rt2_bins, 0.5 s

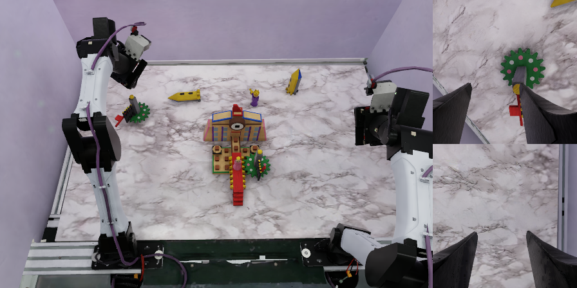R 280 -375 224, 70 -12 -70, 1 -99 17, 56. L 530 332 167, 53 -17 -83, -58 -79 -20, 54. Camera -166 52 944, 50 -1 -87, -1 -100 0

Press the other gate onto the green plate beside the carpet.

0 128 128 128 128 128 128 89 125 129 120 110 140 117 97
